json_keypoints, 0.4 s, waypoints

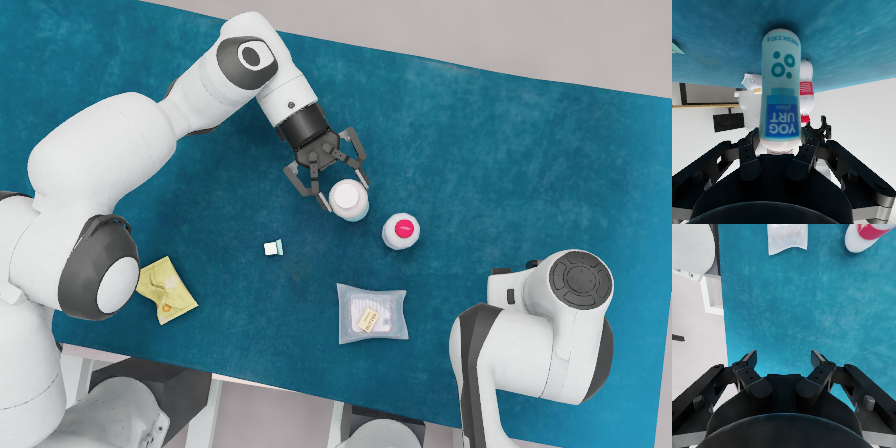R 311 -438 170, -14 -16 -98, 98 13 -16, 84. L 460 -106 153, -74 -64 -18, 65 -76 6, 61. Camera 317 -118 1198, 9 2 -100, 15 -99 0
{"right": {"points": [327.3, -419.7, 287.1, 259.8, -445.2, 177.9, 361.9, -431.4, 161.4]}, "left": {"points": [548.8, -29.2, 174.9, 485.7, -137.3, 155.6, 433.4, -75.6, 150.7]}}

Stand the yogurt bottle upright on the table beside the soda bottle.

{"right": {"points": [327.9, -420.0, 287.5, 260.5, -446.0, 178.3, 362.7, -431.3, 161.8]}, "left": {"points": [549.4, -30.9, 162.6, 472.2, -122.7, 141.6, 445.6, -91.0, 141.6]}}
